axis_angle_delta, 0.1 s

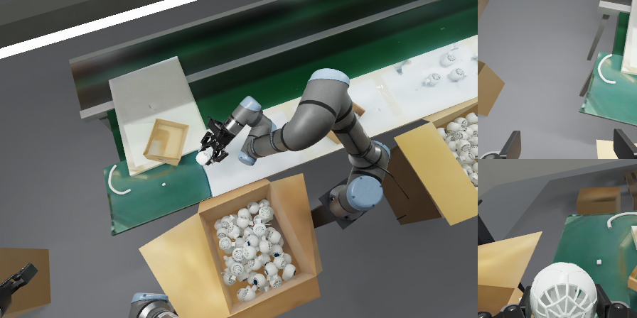R 489 -78 191, -12 88 -45, 97 2 -23, 61. L 372 537 544, 49 0 -87, 2 -100 1, 87. Camera 81 22 1379, 26 -18 -95, -57 -82 0

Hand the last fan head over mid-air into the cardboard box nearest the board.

right position: -0.4 0.2 0.3; rotation: 0.57 -0.06 0.82 0.6; gripper: 2.0
left gripper: 8.7
